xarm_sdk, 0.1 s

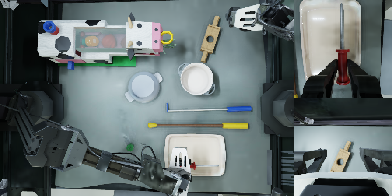R 286 -238 176, 50 26 -82, 11 -97 -23, 62. L -202 -92 65, -4 -24 -97, -100 1 3, 17. Camera 9 3 859, 3 5 -100, 0 -100 -5
right.set_servo_cartesian([286.1, -237.7, 175.5, -164.2, -31.0, -1.6])
right.set_gripper_position(850)
left.set_servo_cartesian([-201.7, -92.4, 64.8, 178.0, -14.0, -90.0])
left.set_gripper_position(231)

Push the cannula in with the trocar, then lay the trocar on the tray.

right.set_servo_cartesian([286.2, -237.8, 175.6, -164.2, -31.1, -1.7])
left.set_servo_cartesian([-198.1, -90.4, 50.2, 178.7, -14.1, -90.5])
left.set_gripper_position(0)
